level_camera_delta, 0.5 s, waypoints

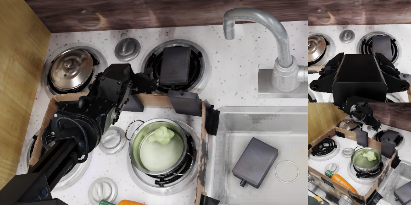R -202 604 350, -1 73 68, 99 9 -7, 52. Camera 705, -23 87 44, 97 26 0

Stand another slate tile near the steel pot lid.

R544529524456502497501
